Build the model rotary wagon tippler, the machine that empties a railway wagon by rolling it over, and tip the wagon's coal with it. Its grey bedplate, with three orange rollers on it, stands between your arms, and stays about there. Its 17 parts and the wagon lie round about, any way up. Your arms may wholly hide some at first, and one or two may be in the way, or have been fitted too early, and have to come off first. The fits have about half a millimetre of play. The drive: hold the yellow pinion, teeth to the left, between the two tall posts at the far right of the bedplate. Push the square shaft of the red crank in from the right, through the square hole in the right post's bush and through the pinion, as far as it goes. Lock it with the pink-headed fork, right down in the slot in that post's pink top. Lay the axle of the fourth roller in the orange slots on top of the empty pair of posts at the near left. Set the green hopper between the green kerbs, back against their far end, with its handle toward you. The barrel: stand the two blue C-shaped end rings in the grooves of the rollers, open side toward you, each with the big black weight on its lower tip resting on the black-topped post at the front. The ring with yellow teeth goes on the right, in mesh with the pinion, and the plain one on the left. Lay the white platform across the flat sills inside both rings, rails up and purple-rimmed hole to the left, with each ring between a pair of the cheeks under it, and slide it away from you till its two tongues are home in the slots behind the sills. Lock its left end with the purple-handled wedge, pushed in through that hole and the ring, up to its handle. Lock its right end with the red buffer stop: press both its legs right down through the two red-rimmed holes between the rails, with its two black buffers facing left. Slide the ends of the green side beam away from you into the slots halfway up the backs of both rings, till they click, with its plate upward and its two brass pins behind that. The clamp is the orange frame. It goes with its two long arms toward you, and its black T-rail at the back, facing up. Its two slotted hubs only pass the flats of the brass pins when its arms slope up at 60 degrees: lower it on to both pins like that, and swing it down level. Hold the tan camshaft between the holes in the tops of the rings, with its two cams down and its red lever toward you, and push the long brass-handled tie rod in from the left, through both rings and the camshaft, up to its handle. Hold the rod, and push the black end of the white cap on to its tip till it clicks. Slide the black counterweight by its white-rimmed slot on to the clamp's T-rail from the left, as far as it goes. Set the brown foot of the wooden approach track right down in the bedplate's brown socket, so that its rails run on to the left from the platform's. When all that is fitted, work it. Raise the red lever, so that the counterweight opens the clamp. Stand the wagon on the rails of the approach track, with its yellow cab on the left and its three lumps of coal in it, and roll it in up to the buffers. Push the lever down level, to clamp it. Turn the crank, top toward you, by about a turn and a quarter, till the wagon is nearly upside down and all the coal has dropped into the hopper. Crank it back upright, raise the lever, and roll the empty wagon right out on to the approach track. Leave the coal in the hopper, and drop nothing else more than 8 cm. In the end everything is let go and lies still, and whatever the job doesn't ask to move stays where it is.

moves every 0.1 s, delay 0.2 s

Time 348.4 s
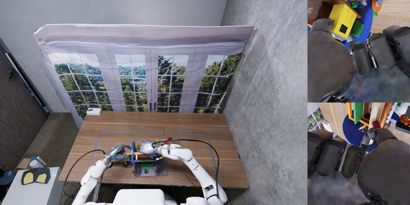C545 R482769388489591539579532448000e587756316 L456787398577564504495500600028e391761274

R501506491
R501504494
R501505494
R500507494
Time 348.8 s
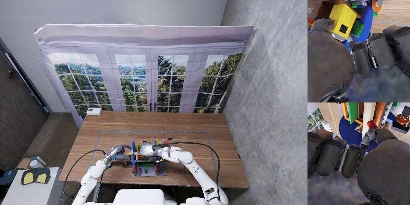C545 R482770386489591540579532448000e588757313 L456787398577564503495500600028e391761274

R500507494
R501509493
R501511493
R501512492
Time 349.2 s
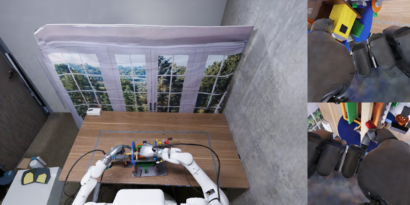C545 R482771385488591540579533448000e588758312 L456787398577564503495500600028e391761274

R500510494
R500505497
R500504497
R500504496
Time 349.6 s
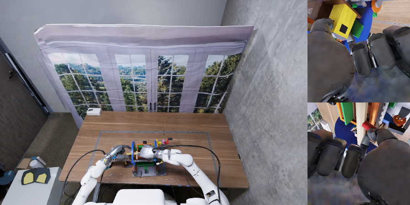C545 R482773384488591540579533448000e588758310 L456788398577564503495500600028e391761274

R500504496
R500504497
R500504497
R500504497
R500504497
R500504497
R500504497
R500504497
R500504497
R500504497 L501499500501500500520
R500504497 L501499500501500500520
R501503497 L500500500500500500511
R501503498 L497502501
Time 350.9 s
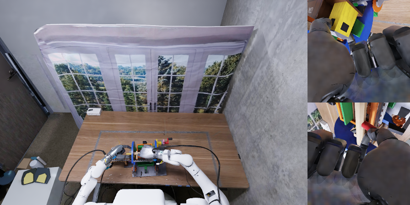C545 R482774384488591540579533448000e588758310 L457787397577564504496500600037e391761274

R501502499 L497502501
R501502499 L497502501
R501502499 L497501501
R501502499 L498501501
R501502499
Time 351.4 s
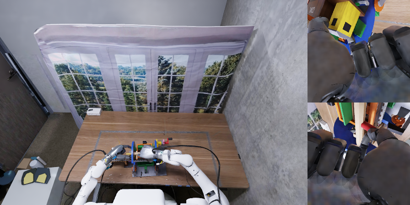C545 R482774383488591540579533448000e589758310 L457787397577564503496500600043e391761274

R501502499
R501502499
R501502499
R501502499
R501502499
R501502499
R501502499
R501502499
R501502499
R501502499
R501502499
R501489492 L492494499
R501475486 L484487499
R500474489 L485487500
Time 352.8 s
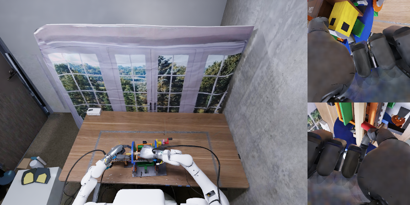C545 R482774383489591539579532448000e589758310 L456787397577564503495500600043e390761273

R508472507501504503540 L487488500
R516471518499507504540 L486489498
R519470522498508503522 L484487499
R522477525498509504500 L483492499
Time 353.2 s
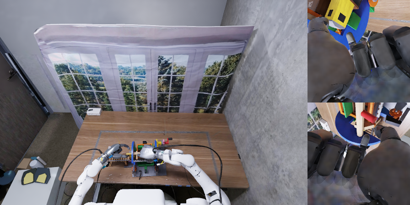C545 R484765380488592537578532446025e590757310 L450783397577564503495500600043e388758273

R526484529497510505500 L481496499
R528488530496511505500 L479500499
R518491520498507503500 L487501499
R518494519497507503500 L487500499
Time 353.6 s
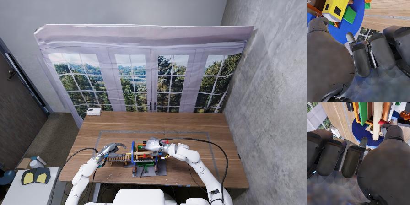C545 R492758389487593534569533436037e592755311 L444780397577564504496500600043e386756272

R523495524496510505500 L484500498
R529495530496512505500 L479500499
R518496518498507503500 L487500500
R518497519497507503500 L495500500
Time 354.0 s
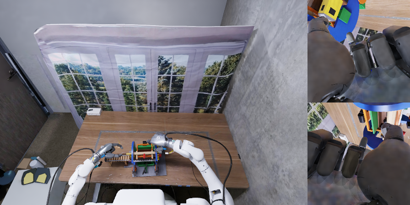C545 R500757397486594530560532426037e594754310 L438780396577564504496500600043e385755272

R523498524496509505500
R529499530496512506500
R518498519498508504500
R517500518497507504500
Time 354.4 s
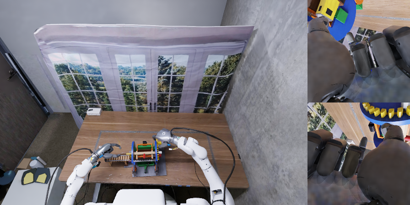C545 R508758405485595526550530419037e594754310 L436780397577564504495500600043e384755272

R522502523496509505500
R528504530496511505500
R517500519498507503500
R517502518498507504500
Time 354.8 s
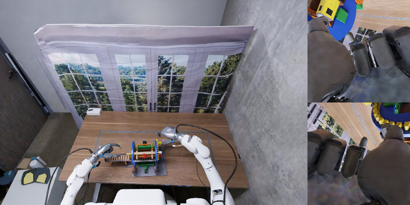C545 R516760413482596522539527412037e594754309 L436780396577564504495500600043e384755272

R521505523497509505500
R527510528496511505500
R516504517498506503500
R515506517498506503500
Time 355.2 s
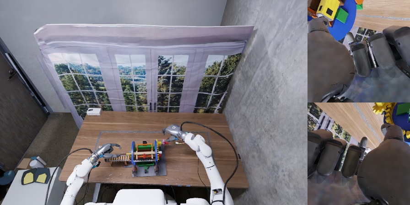C545 R524764420480596519528524407037e593754309 L436780396577564504495500600043e384755272

R519511521498508504500
R523517524497510505500
R514509515498506503500
R511514512498504502500
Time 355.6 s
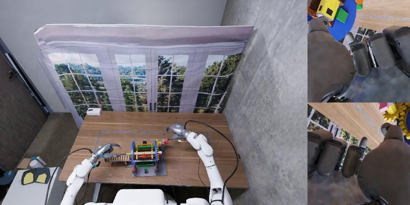C545 R531769427478596517517521404037e592755310 L436780396577564504495500600043e384755272

R513520515498505503500
R515525516497506503500
R510514511499504502500
R505511508500502502500
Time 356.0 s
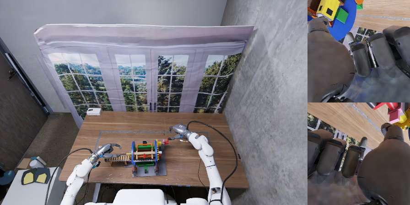C545 R536778432475596515510518402037e591756311 L436780396577564504495500600043e384755272

R503512506
R503514505500502501500
R502510504
R502508503
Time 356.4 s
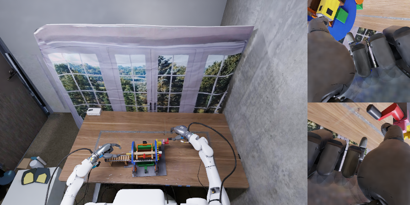C545 R538785435474596514507517402037e590757311 L436780396577564504495500600043e384755272

R502506503
R502504504
R502504504500502501500
R502503504
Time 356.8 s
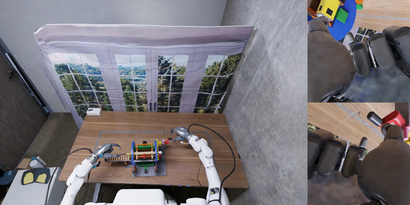C545 R538789435474596514506516402037e589757311 L436780396577564504495500600043e384755272

R502503504
R502501503
R501498503
R500496503
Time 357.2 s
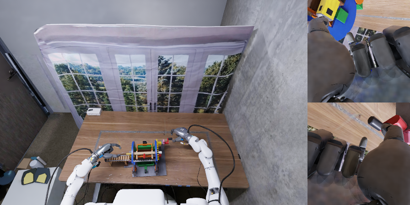C545 R539792435474596514505516401037e589758311 L436780396577564504495500600043e384755272

R500496503
R500496503
R501496503
R501496503
R501497502
R501498501
hold
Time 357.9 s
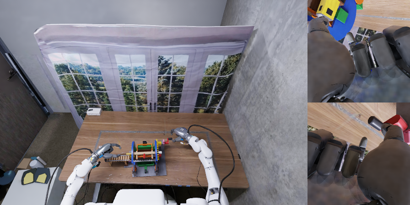C545 R539791436474595514505516401037e588758311 L436780396577564504495500600043e384755272

hold
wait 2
R498505501
R496510502
R495515501
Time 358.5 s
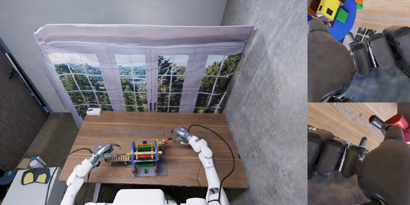C545 R539791436474595515505517402037e588758311 L436780396577564504495500600043e384755272

R495515501
R497509500
R497508500
R497508501
